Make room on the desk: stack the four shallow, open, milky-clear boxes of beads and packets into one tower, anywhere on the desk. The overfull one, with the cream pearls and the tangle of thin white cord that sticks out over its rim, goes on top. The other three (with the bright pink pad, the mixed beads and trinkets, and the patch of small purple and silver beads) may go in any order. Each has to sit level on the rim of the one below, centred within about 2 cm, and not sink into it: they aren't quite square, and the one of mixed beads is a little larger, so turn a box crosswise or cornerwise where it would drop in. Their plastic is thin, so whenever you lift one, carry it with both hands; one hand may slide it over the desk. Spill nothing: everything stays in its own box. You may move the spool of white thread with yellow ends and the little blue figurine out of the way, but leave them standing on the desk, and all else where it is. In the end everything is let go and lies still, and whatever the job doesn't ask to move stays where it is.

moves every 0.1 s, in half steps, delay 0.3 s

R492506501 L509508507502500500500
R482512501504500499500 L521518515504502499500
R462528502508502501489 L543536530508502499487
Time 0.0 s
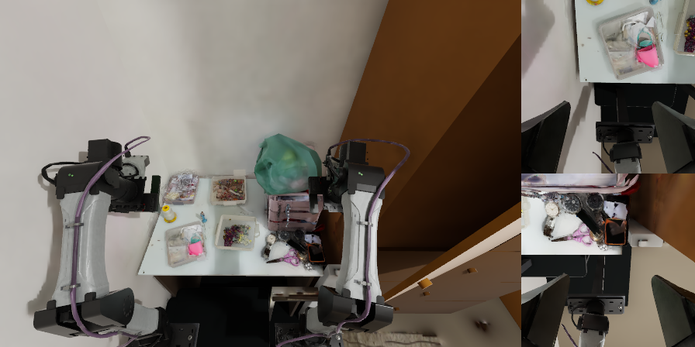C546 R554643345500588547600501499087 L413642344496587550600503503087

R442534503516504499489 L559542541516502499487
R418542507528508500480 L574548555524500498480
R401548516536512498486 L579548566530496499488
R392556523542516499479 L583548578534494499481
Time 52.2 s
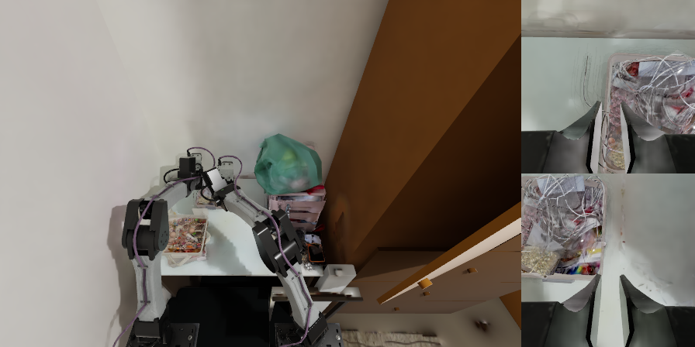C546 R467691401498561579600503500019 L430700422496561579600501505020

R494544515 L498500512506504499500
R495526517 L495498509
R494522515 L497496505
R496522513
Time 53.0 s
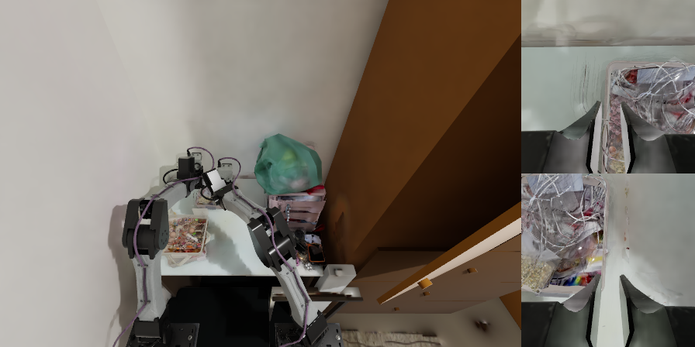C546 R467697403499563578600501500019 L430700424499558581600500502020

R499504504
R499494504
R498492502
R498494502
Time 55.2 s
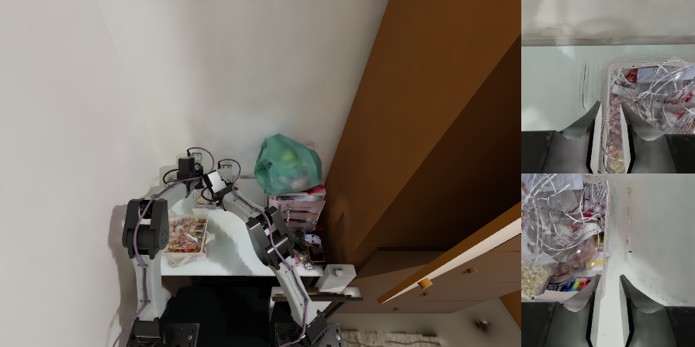C546 R466699405499562578600502500019 L430701424499559581600500501020

R499548482491506491500 L503540508500506500500
R497550484493506493500 L504540510502506500500
R498548486493506495500 L504542510504506499500
R498554488495506495500 L504532510504504499500
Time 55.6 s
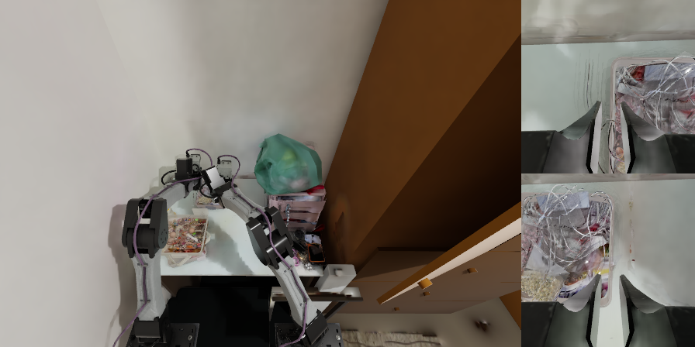C546 R465697407500561579600503498019 L428704424500560580600501499020

R498562486495504495500 L502522510506504499500
R498572488495504495500 L502508512506504499500
R500580486495504495500 L502502512506504499500
R498574486495504495500 L502502512504504499500
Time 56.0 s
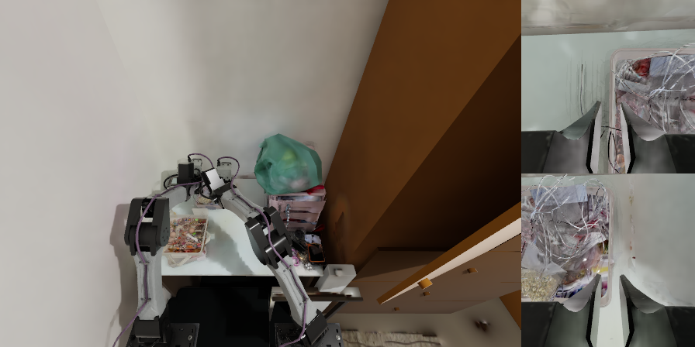C546 R465699407500562579600503497019 L428710423501561579600501499020

R498566486495504495500 L502504510
R498550488497504496500 L502504510
R498542488 L501502508
R500540486497504496500 L501502506
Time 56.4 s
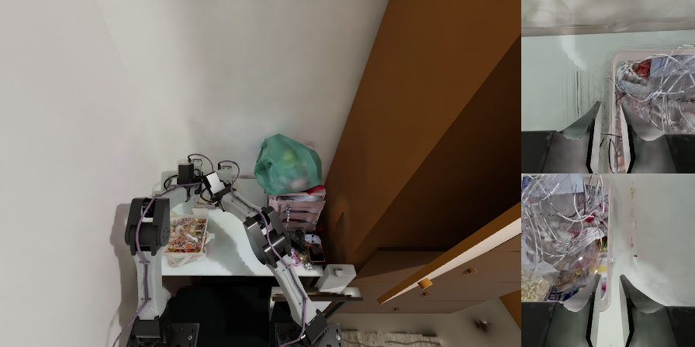C546 R465705406501563578600502497019 L428710424501560580600501498020

R500538486497504496500
R500540486497504496500
R500538486495504495500
R498532486497504496500
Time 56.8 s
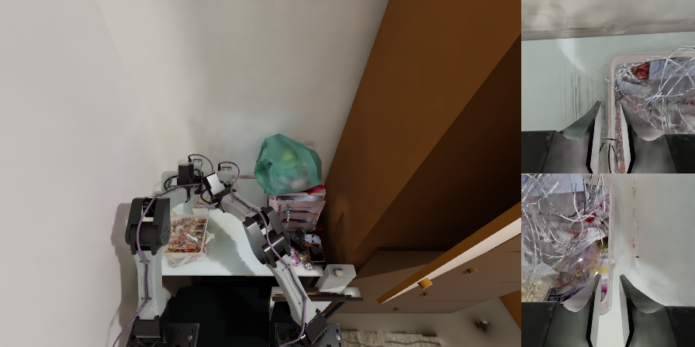C546 R465706407500562579600503497019 L428711424502559581600500497020

R501524492
R503512495
R502502502
hold
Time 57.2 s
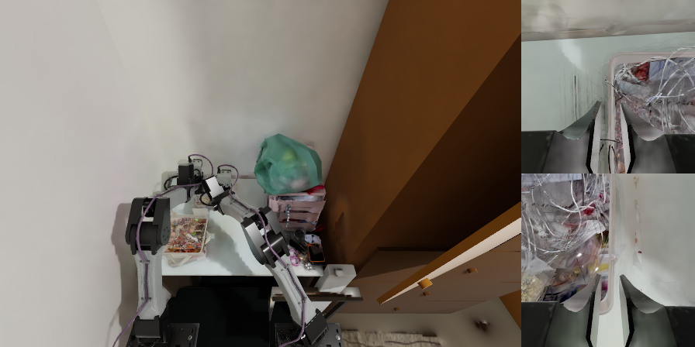C546 R465709405502563578600501496019 L428711425502559581600500497020

R500500502500500500481 L502500500500500500481
R498500502500500500481 L502500500500500500481
R498498502500500500492 L500500498500498502492
hold
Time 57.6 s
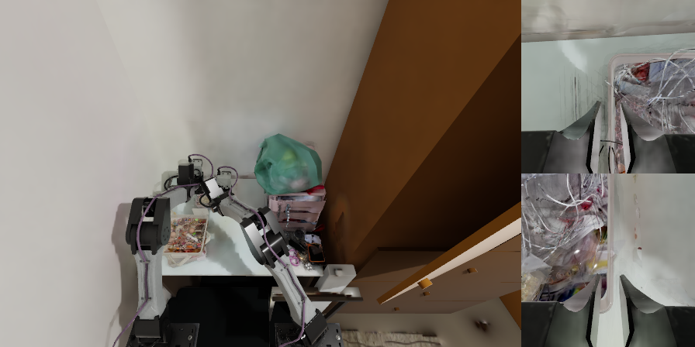C546 R465710405503563578600501495008 L429711425503558581600500496009

hold
hold
hold
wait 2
L502502498
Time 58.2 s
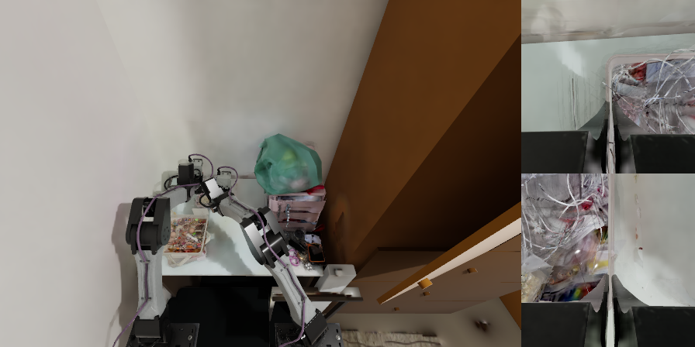C546 R464710405503563578600501495003 L429711425503558581600500496003

L502502498
hold
hold
hold
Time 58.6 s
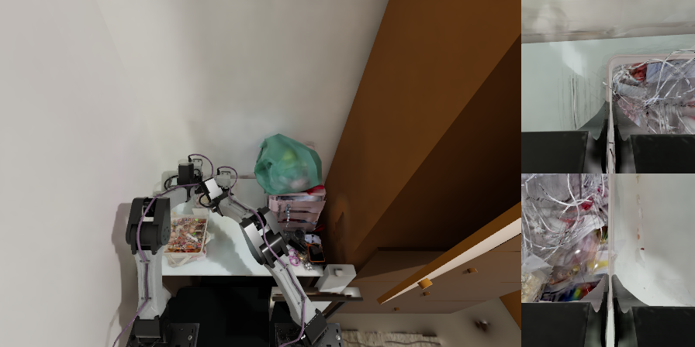C546 R464710405503563578600501496003 L428711425502558581600501497003

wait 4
R500486498 L502486498
R500470498 L502472500
R499442492 L501444492
R500416488 L500416486
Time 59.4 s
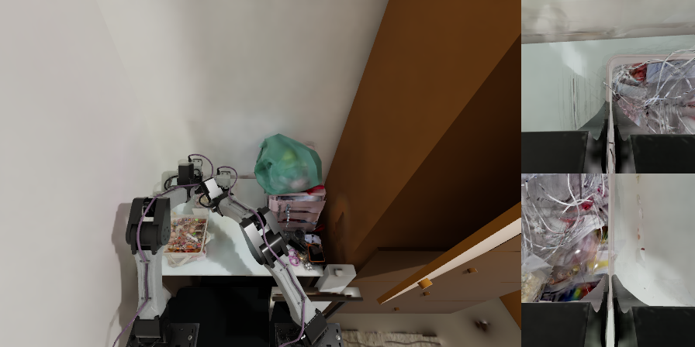C546 R464710405503563578600501495003 L428711425502558581600500497003

R500384478502498502498 L498382474498498500498
R500354472505498503498 L497346468
R501326469509498505498 L496316464506498501498
R501310467513498506498 L496296464510498500498
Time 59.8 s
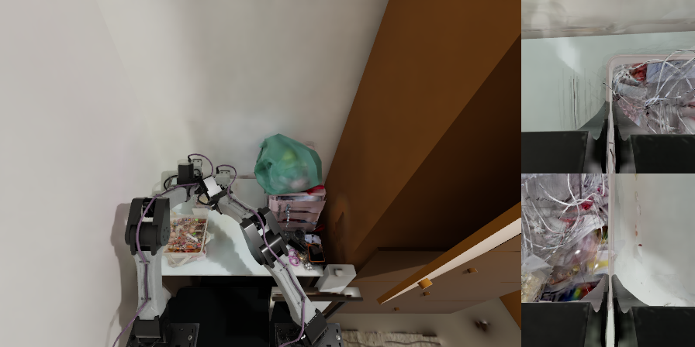C546 R464708403504567575600498496003 L428710423502561579600500498003

R502314463513498506498 L498300460510498500498
R506324459511498506498 L501314453508498501498
R505354453509496505498 L502346447506496499498
R506378448509494505498 L503372441506496499498
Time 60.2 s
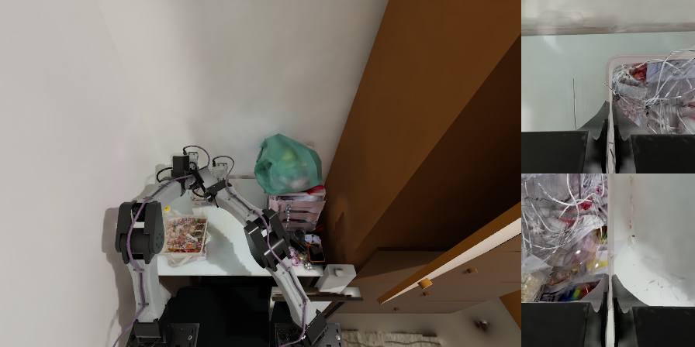C546 R463689398503567575600498498003 L427690418499561579600501500003

R506408450509494505498 L503402441506494499498
R507430454509492505498 L503424443506494499498
R508450460507494503498 L504444451506494499498
R507460468507494503498 L504454459506494499498
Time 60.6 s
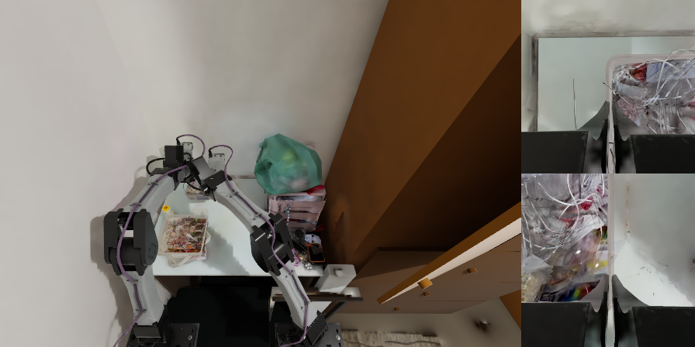C546 R463675393500566575600499500003 L426676411497561579600501502003

R503460483509496505498 L502452473506494499498
R504458489509496505498 L501448484508496501498
R503454495511498506498 L502444489510498500498
R503454495511498506498 L502442489511498502498
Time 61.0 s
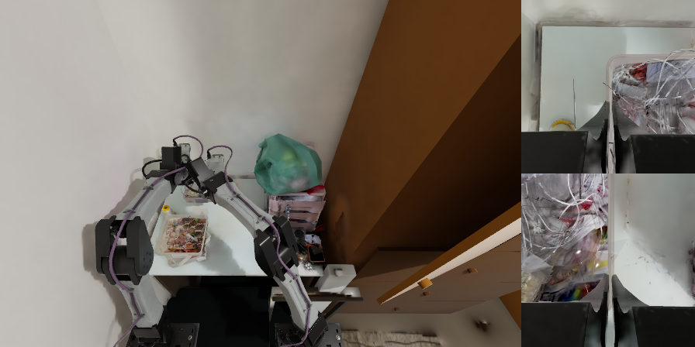C546 R463674388499567574600498503003 L426676405496563578600500505003

R503454495511498506498 L502442489510498500498
R503454495511498506498 L502442489510498500498
R502456498511498504498 L501448492510498500498
R500466502509498505498 L499460496508498501498
R501482504507500503498 L502478502
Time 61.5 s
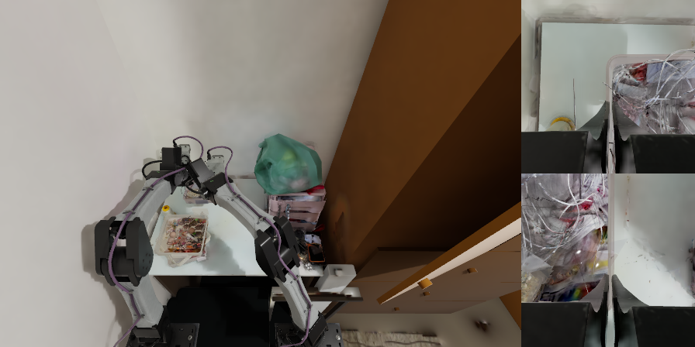C546 R464673387498566575600499503003 L427674405496562578600501505003

R503496506 L505494505
R501500504 L505498505
R501498504 L505498505
L505498505
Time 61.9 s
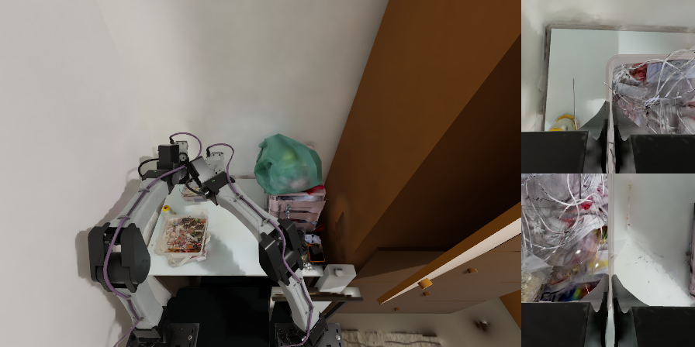C546 R463669386496564577600501504003 L426669403494559580600501507003

L505500505
L505502505
L505504503
R500504500 L505506503
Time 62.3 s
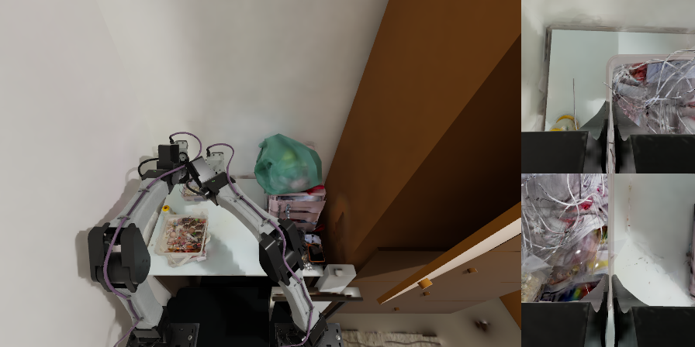C546 R463668387496563577600501504003 L426668404494559581600501507003

R500506500 L504508501
R500506500 L502508502
R500506500 L502508502
R498506500 L502508502
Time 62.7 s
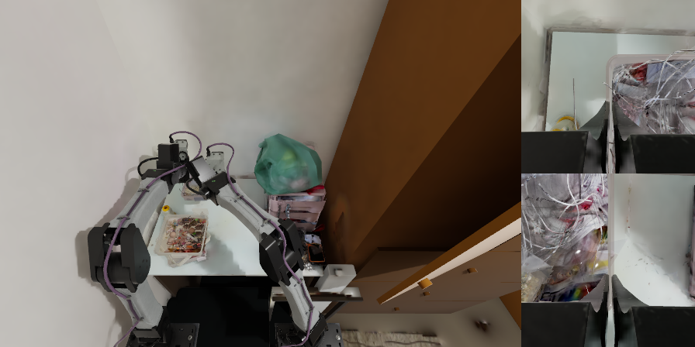C546 R464668387496563578600501504003 L426668404494558581600501507003

R498506500 L502508502
R498506500 L502508502
R498506500 L502508502
R498506500 L500508502
R498506500 L500508500
R498506498 L500508500
R497506494498496500498 L494508491498496500498
R496504490498492500498 L493508481498492500498
R493506481498484500498 L486508464498486498498
R492502473498478498498 L481506446498480498498
R486492462500468500498 L471496420502468500498
R479474457502460502498 L460472403506460501498
R472464450507450505498 L453460382511452504498
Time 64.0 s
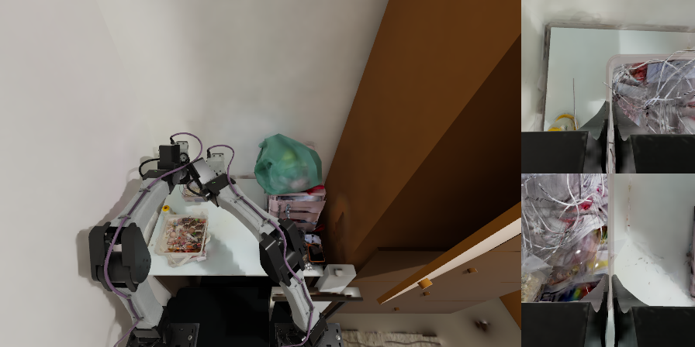C546 R464672385495565576600500506003 L426672402493562578600500509003

R466464449507444505498 L447456373511446504498
R460474441505440505498 L445468361509440505498
R454480440505436505498 L444478353507438505498
R450486439503436504498 L446484351505438503498
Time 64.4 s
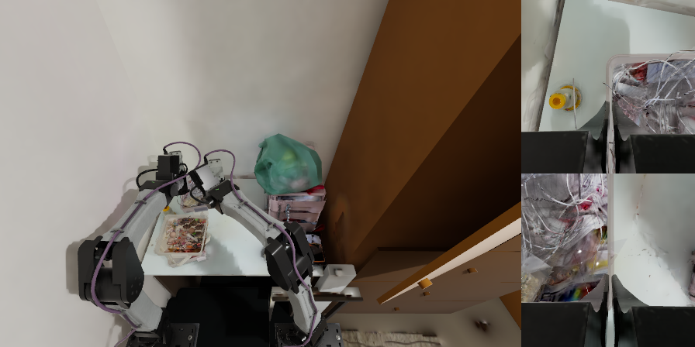C546 R462671378481565573597500525003 L422672387478562576596500527003

R448488439503436504498 L450488350503438504498
R446488442503440504498 L453488358503440504498
R448492441503442504498 L459494359503442504498
R453506445503448504498 L465508372502448502498
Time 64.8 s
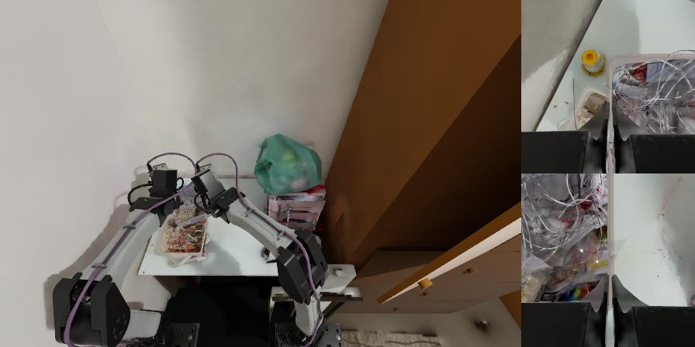C546 R457669369461565565587501550003 L416669367458561567585501552003

R456518450501452504497 L469520383502454502498
R464536465501464504497 L476540415502466502498
R472548476503474504497 L480552440502476502498
R480546487503482506497 L484548462505484503498
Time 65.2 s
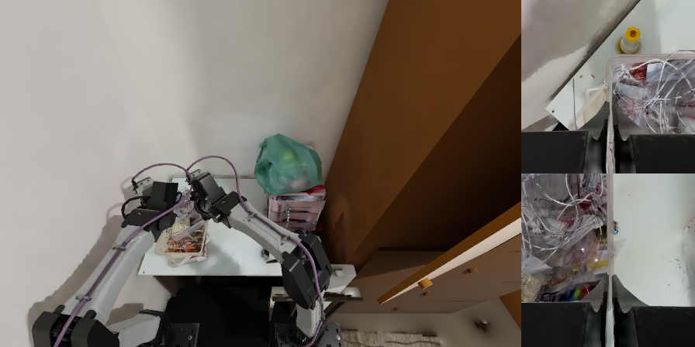C546 R452670362447565555573502568003 L413670351443560555571502571003

R483536495505488505497 L486538476507490503498
R482510501507490507497 L483514484509492505498
R482496503507490507498 L484500486509492505498
R482490503507490507498 L484492486509492505498
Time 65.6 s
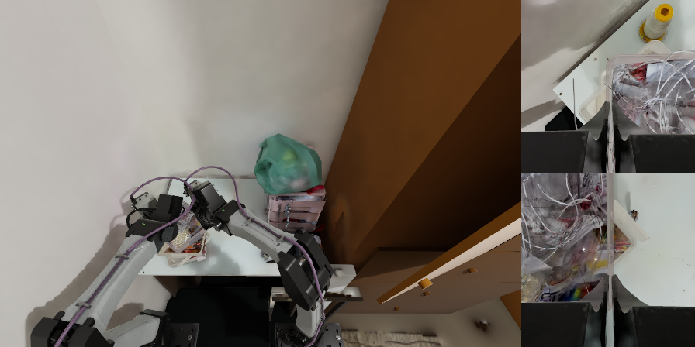C546 R451680359444567549568503573003 L413679345439562549566504575003

R484492501505492507498 L484494486507492505498
R484492501505492505498 L486494486507494503498
R486494500505492505498 L486496486507494503498
R488494500503492506498 L488496486505494503498
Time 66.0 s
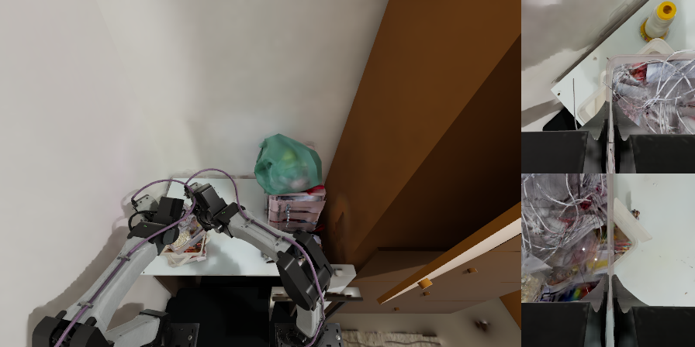C546 R451680359444566550568502574003 L412680345439561550565503576003

R490496500503496504498 L490498489
R496496501 L493500495
L497502496
L499504496
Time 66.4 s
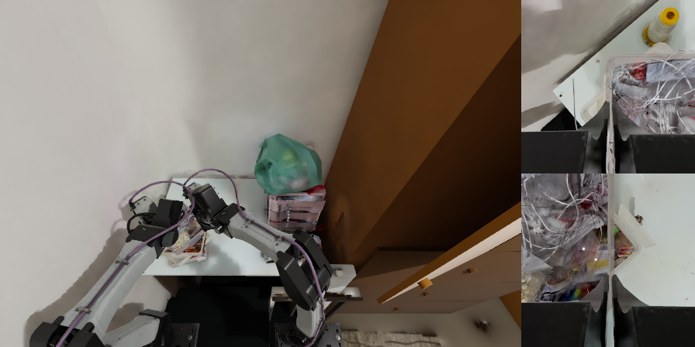C546 R449679359440564549565502576003 L411679344437559550563502578003

L500502498
L499502496
R500508500 L500512498
R500516500 L500520498
R500524500 L500528498
R500526502 L500530498
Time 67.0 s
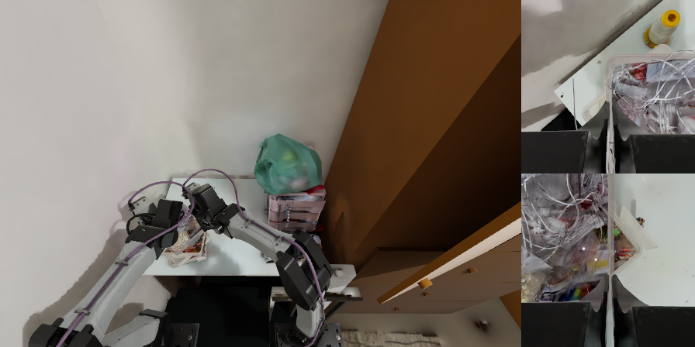C546 R449680359440564548564502576003 L411679344436558550563502578003

R500524502 L500528500
R499522504 L500524502
R499516504 L500518502
R499514504 L500516502
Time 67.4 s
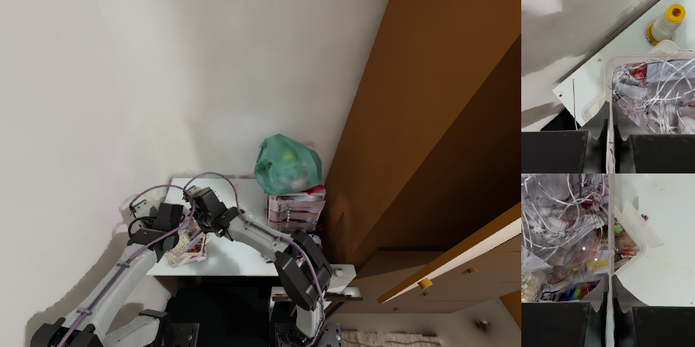C546 R449683358440564548564502577003 L411683343437559550563501578003

R499512504 L500512502
R498510502 L500512502
R498508502 L500510502
R498508502 L500510502
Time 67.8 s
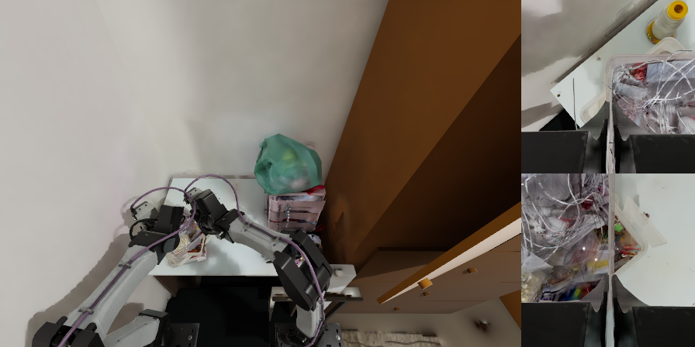C546 R449685358440563549564502577003 L411684343437558551563501578003

R498506502 L500508502
R498506502 L500508502
R498506502 L500508500
R499506504 L500508500
R499506504 L500506500
R498504502 L500504500
hold
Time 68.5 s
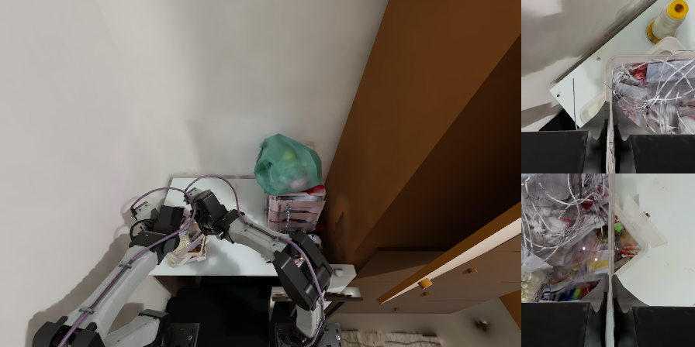C546 R449685358440563549564502577003 L411685343437558551563501578003

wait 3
R501502504500500500525 L498502498498500500525
R503502506498500500525 L495502495498502500525
R505502505498498500519 L495500493500500500519
R510496500 L493500491
R510486498 L495492493
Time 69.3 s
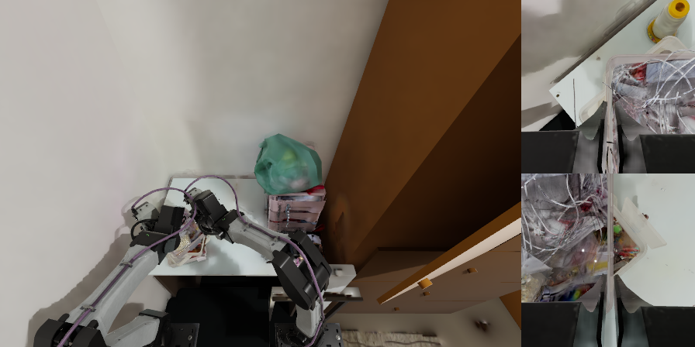C546 R448686360440563550565501576026 L411686343436559550563502577026

R509484494 L495486495
R505466491496496499500 L497462496
R503448493496496499500 L497442496
R503426493495496497500 L498410498506500497500
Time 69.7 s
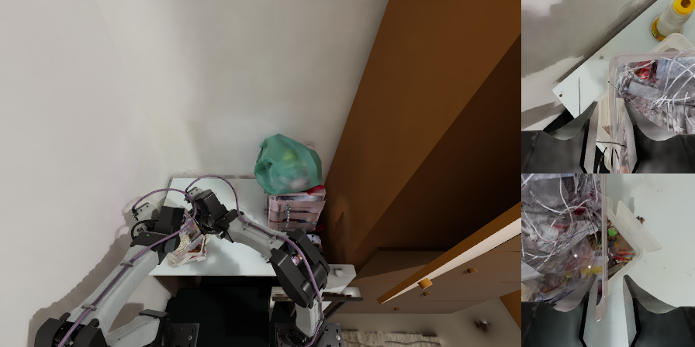C546 R448686361440562551566501576027 L410686343436559549563504577027

R508418489493496495500 L498386500508500497500
R528430475489496492500 L501382469506500497506
R547448464488496490500 L504390437504500497506
R579466447486496488505 L506404410500500498509
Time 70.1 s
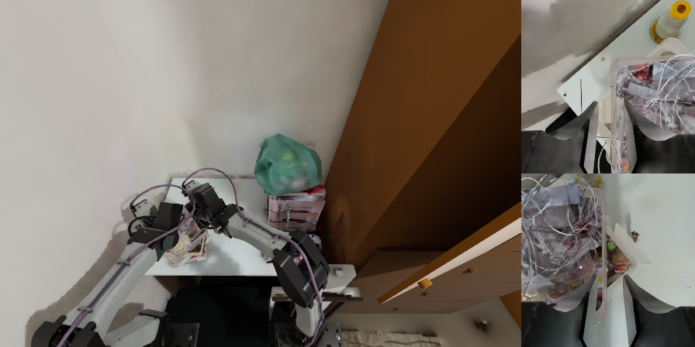C546 R445675364438558553566501576027 L410678343436559550563503577027

R601456435488496490505 L508410399502498498506
R616438425491494495508 L506428412502496500506
R619438420493492495505 L500444423500494500500
R605456421491490495505 L491464445500492502500
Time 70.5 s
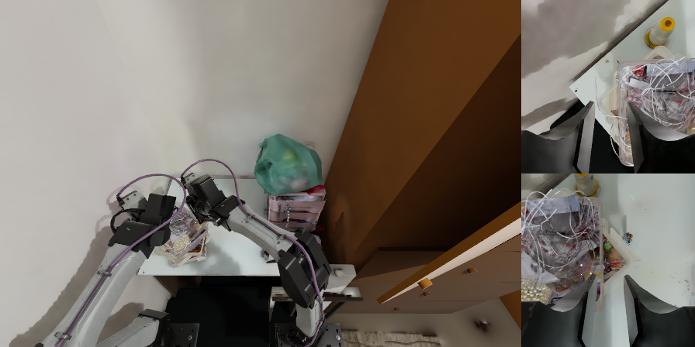C546 R451670363441561553567501574031 L412663336438559552565502576037

R593476422489488492500 L490472463504492501500
R574494430486488490500 L490478477508492501500
R561500436486488490500 L494476485510494500500
R544506442487488492500 L492474489512494500500
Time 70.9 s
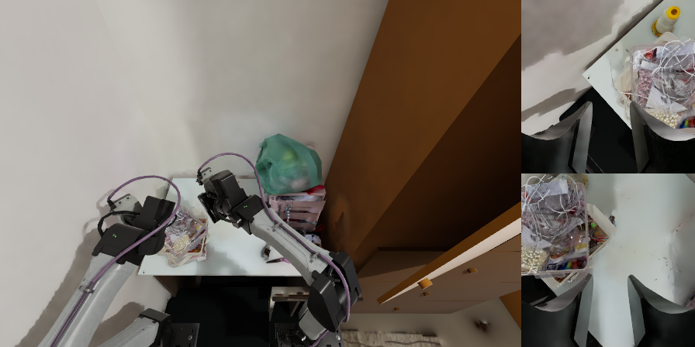C546 R466658357441558556569500573038 L413658328438561549565505576040

R532508448487488494500 L494474491512496500500
R527508451489488496500 L495476495512496500500
R523506456489488496500 L497484496508498501500
R523504456491490495500 L498494500
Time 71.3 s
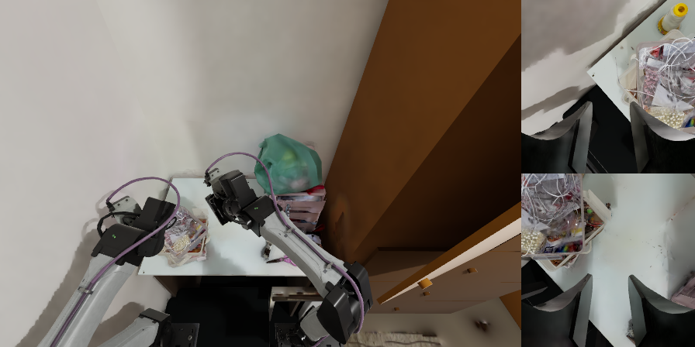C546 R470657355441560555568500573038 L412657326437560549564504577040

R522500458491490497500
R520502462491492497500
R514504473493494497500
R508510485493496495500
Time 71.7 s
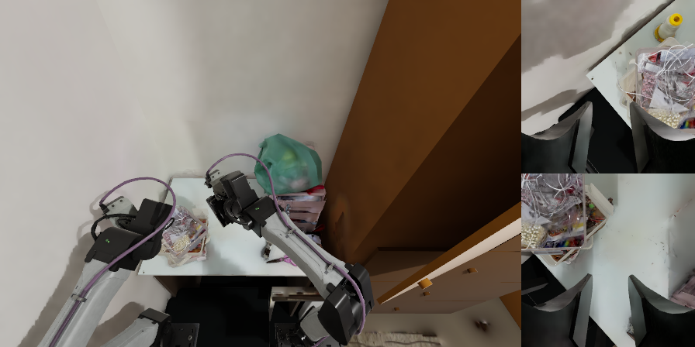C546 R471657353441561553567501574038 L412655326436558550563502578040

R503514493495498497500
R502510498
R500506502
R499500504
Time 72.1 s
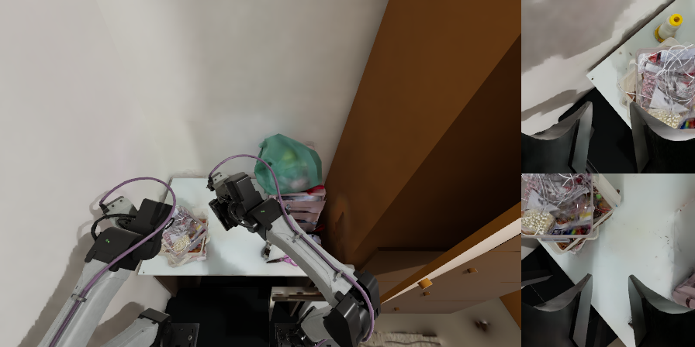C546 R473657349440563549564502576038 L412655326436558550563502578040

R499498504
R499498504
R499496504
R499496504
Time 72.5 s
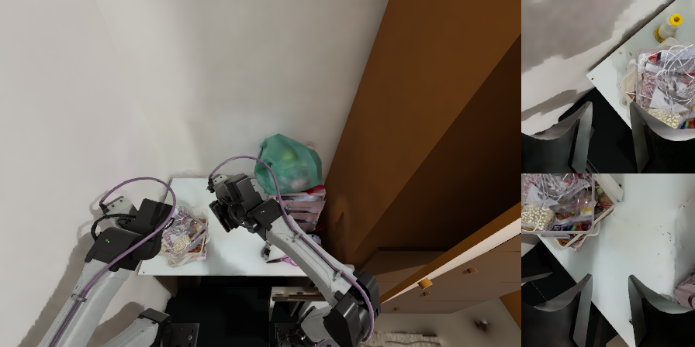C546 R474658349440563549564503576038 L412655326436558551563502578040

R499498504
R499498504
R497498505
R496498503
R496498503
R496498503
R496498503
R498498502
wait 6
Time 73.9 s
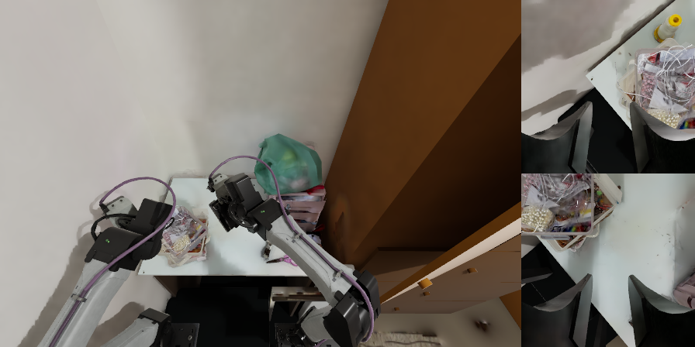C546 R473658349440563549564503576038 L412655326436558551563501578040

hold
hold
hold
hold
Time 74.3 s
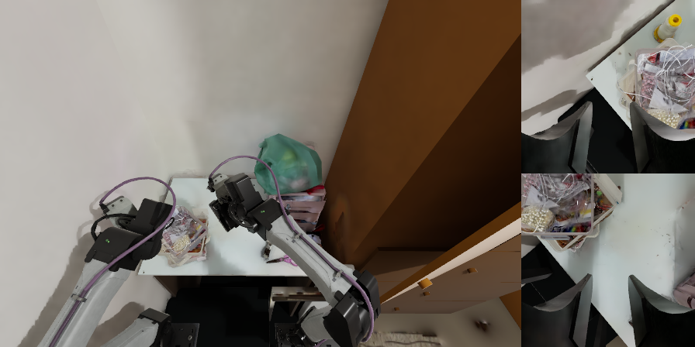C546 R473658349440563549564503576038 L412655326436558551563501577040

hold
hold
hold
hold
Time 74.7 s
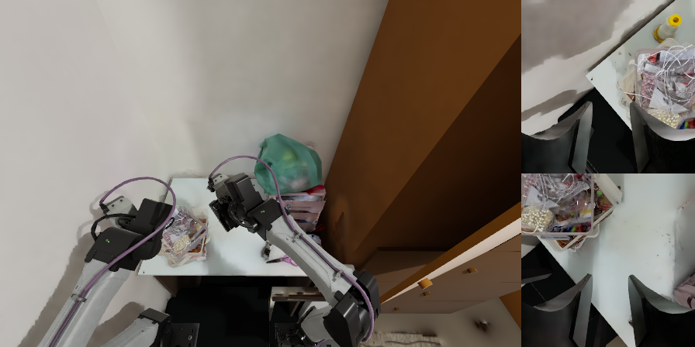C546 R473658349440563549564503576038 L412655326436558551563501577040

done
